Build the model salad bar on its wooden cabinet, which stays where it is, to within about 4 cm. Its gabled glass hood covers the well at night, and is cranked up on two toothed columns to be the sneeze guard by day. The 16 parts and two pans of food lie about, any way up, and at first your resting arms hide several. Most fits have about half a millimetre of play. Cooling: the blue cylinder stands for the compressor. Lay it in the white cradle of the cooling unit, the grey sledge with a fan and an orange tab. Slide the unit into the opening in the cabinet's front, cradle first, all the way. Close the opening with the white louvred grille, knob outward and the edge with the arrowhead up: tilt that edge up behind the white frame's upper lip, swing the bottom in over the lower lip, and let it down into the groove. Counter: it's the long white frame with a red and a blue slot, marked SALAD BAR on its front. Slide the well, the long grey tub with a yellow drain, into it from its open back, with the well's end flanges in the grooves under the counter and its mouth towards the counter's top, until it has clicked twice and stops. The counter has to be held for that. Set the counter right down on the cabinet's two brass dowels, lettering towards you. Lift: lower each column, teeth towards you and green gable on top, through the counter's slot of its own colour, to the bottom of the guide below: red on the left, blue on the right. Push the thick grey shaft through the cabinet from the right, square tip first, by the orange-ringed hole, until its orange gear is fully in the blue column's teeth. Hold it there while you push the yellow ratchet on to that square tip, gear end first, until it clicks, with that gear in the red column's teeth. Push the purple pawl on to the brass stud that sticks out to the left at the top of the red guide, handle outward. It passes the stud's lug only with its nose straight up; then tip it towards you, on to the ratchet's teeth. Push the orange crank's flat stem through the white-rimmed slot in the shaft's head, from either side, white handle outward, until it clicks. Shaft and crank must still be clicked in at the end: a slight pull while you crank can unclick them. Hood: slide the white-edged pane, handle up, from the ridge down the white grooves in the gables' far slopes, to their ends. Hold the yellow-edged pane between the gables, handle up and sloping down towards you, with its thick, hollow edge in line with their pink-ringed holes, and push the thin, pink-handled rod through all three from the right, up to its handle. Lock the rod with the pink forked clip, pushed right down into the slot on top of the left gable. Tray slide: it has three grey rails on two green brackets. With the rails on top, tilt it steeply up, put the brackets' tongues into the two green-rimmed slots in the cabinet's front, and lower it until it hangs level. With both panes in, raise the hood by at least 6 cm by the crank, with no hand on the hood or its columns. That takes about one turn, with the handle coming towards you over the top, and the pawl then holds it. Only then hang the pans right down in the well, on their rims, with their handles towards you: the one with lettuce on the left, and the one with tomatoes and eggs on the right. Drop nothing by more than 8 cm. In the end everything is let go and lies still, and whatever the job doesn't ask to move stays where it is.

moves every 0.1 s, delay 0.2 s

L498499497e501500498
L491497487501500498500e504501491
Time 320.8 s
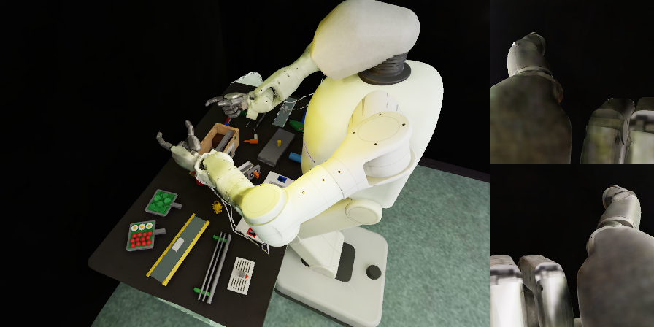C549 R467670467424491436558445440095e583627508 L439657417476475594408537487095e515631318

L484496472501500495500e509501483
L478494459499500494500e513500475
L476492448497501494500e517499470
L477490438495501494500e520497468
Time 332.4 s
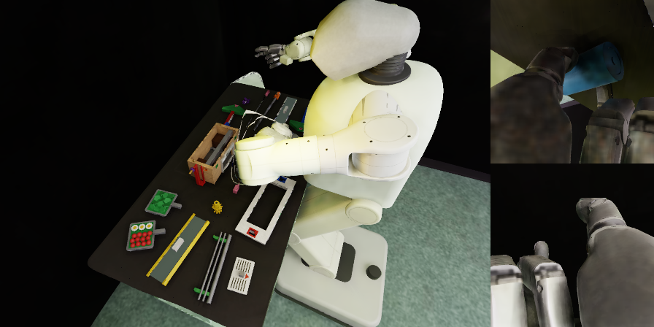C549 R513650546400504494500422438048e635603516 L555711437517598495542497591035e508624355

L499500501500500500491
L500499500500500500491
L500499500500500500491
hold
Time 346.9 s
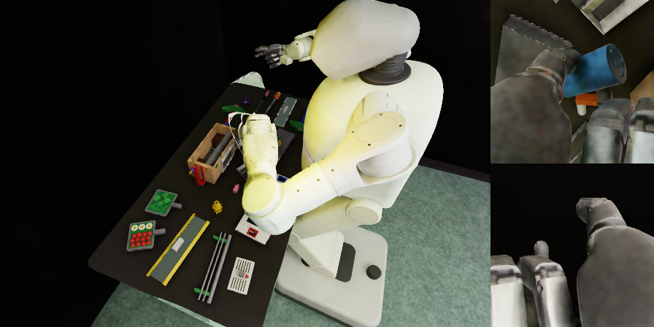C549 R513650546400504494500422438048e635603516 L503697428507599492437511577030e515638328

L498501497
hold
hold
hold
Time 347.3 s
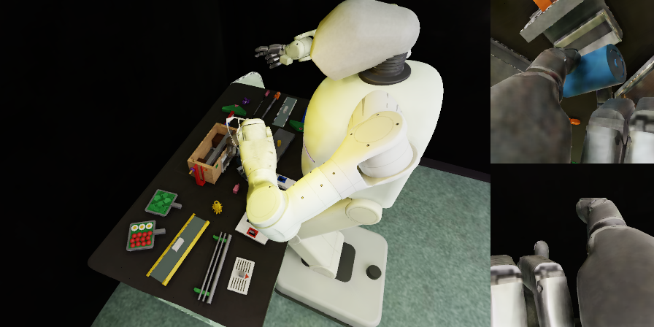C549 R513650546400504494500422438048e635603516 L498699421506599487429514570030e518640324

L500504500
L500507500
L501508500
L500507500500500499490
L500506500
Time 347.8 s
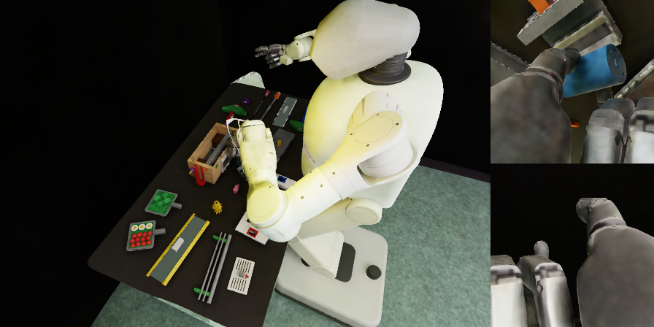C549 R513650546400504494500422438048e635603516 L498701421506599487429514569030e518640324

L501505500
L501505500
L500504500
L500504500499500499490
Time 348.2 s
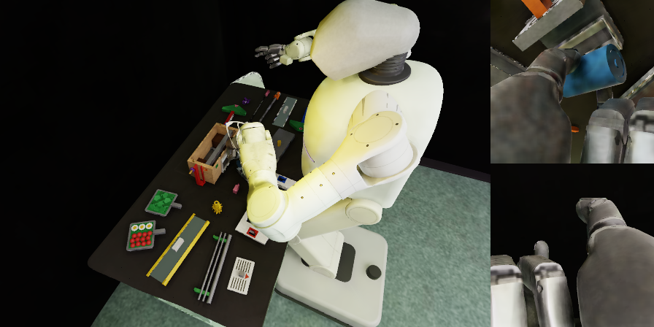C549 R513650546400504494500422438048e635603516 L498704421507599487429514569030e518641325

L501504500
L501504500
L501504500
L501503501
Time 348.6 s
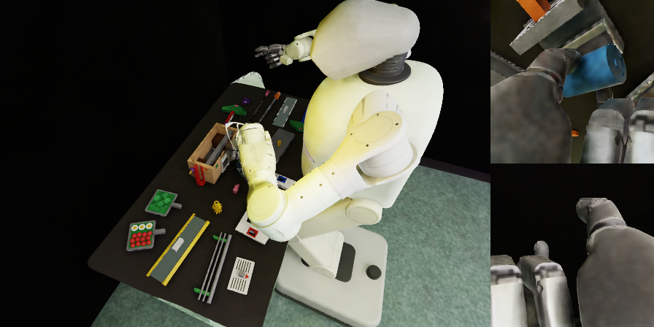C549 R513650546400504494500422438048e635603516 L498705421508599486429515569030e518641325

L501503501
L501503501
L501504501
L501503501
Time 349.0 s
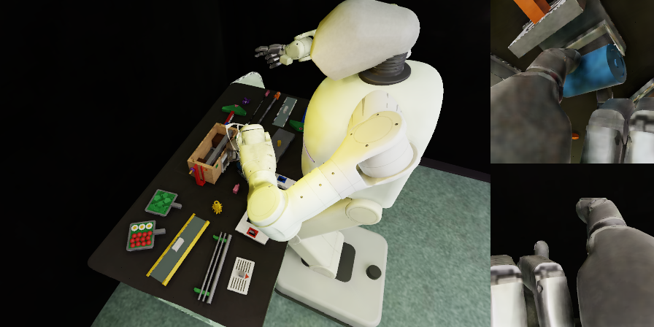C549 R513650546400504494500422438048e635603516 L498706421508599486429516569030e518642326

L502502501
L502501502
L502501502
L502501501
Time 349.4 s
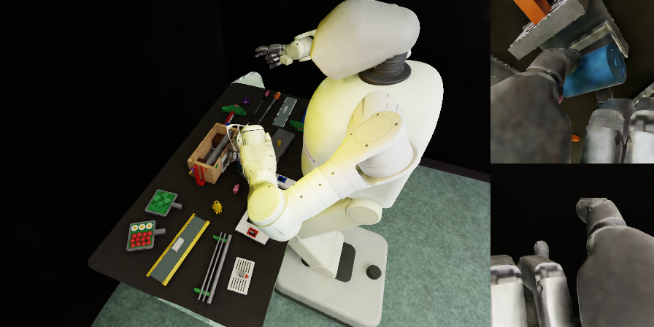C549 R513650546400504494500422438048e635603516 L499707422508599486429516569030e518642326

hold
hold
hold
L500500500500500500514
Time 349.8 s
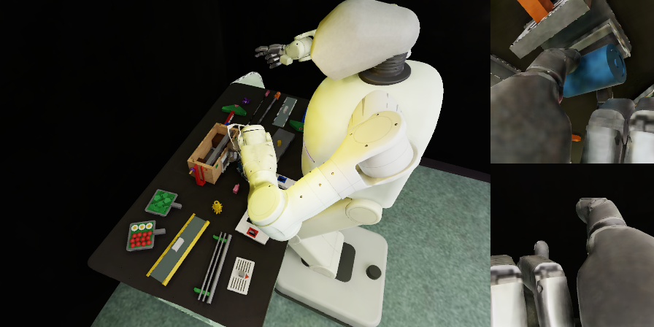C549 R513650546400504494500422438048e635603516 L499707422508599486429516569030e519642326

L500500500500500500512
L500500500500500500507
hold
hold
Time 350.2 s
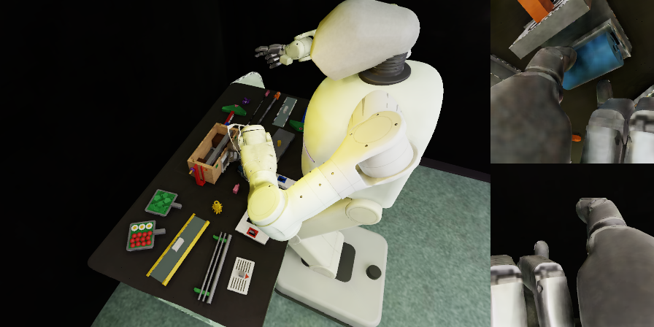C549 R513650546400504494500422438048e635603516 L499707422508599486429516569037e519642326

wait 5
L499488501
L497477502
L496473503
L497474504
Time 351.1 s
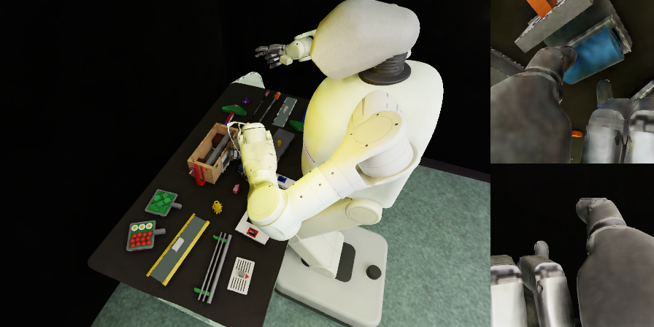C549 R513650546400504494500422438048e635603516 L499704422508599486430516569037e518642326

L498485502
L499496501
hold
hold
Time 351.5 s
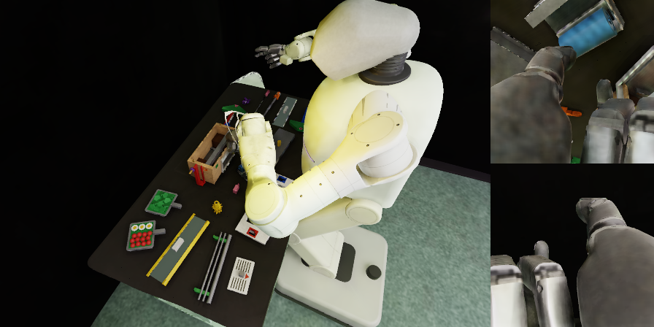C549 R513650546400504494500422438048e635603516 L498696423508599486429515569037e517640326

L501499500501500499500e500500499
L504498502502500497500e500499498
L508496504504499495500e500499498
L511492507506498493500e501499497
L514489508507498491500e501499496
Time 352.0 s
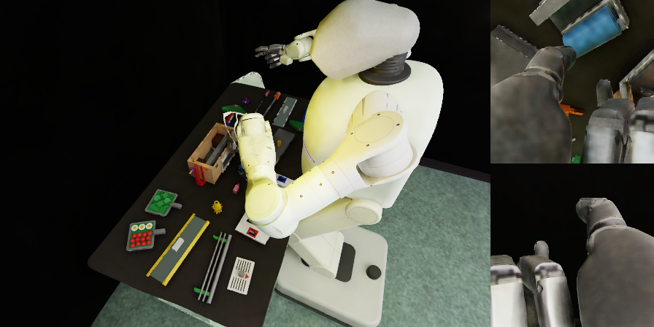C549 R513650546400504494500422438048e635603516 L499695424511599488430516569037e517640326

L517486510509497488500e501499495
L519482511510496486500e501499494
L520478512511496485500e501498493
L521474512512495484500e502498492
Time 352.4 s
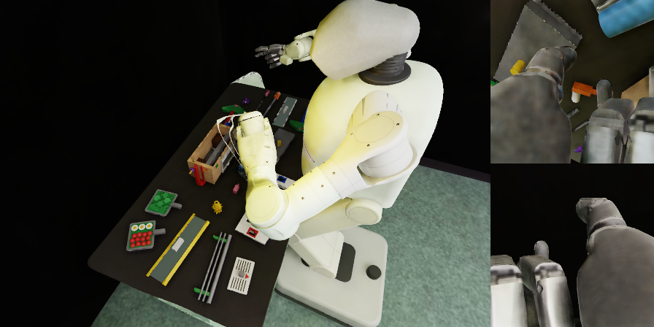C549 R513650546400504494500422438048e635603516 L506690428527596501430519569037e517639324

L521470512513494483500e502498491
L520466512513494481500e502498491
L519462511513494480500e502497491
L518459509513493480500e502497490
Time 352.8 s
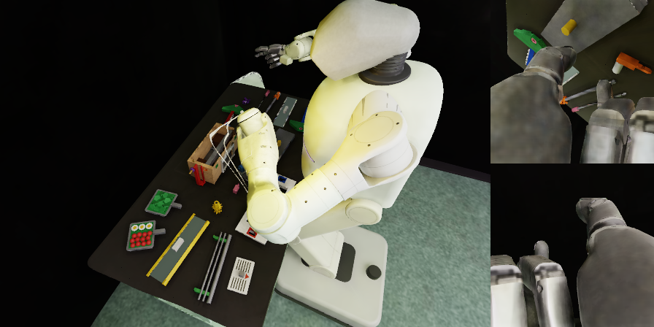C549 R513650546400504494500422438048e635603516 L516678434549584521430524567037e518638321

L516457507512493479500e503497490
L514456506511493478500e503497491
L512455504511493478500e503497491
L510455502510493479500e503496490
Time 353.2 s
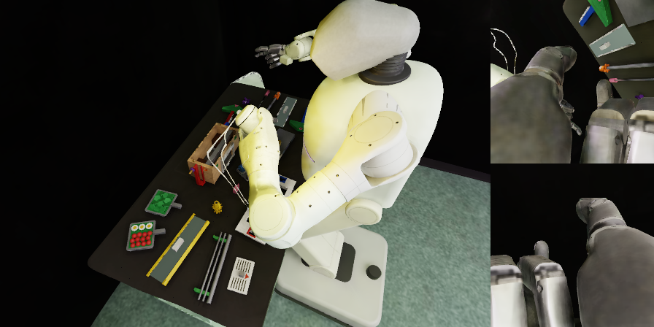C549 R513650546400504494500422438048e635603516 L524659438570559541433533566037e519637317

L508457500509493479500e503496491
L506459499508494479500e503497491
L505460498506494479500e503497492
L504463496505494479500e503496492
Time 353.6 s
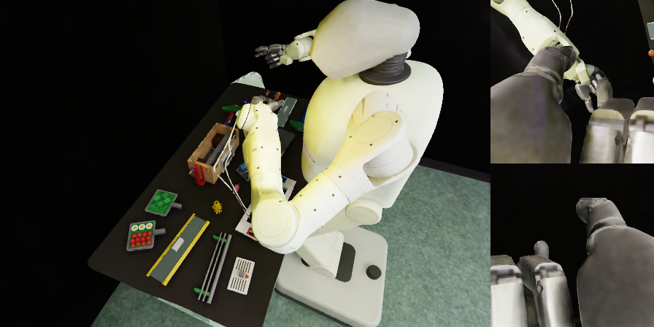C549 R513650546400504494500422438048e635603516 L528640439579527555439545565037e520635313

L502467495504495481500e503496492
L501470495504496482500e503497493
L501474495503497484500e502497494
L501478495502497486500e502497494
